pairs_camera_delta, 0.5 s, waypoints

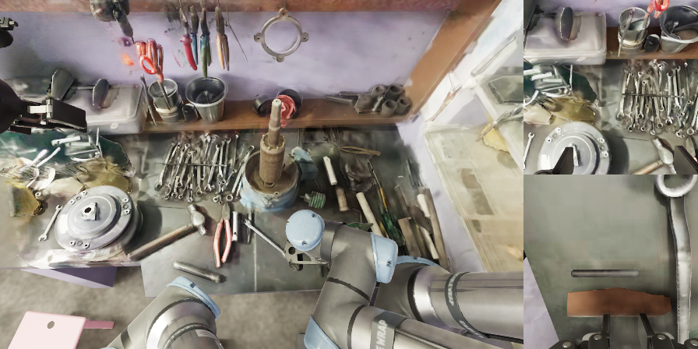R 219 243 735, 45 45 77, -1 -86 51, 28. L -340 -78 433, -5 4 100, 100 -3 5, 87. Camera 771, 2 -51 -86

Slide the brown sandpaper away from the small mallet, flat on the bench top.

R: position x=+6 y=+1 z=+1 rotation rx=+0.0 ry=+0.3 rz=+0.2 grip=-1 | L: grip=+1
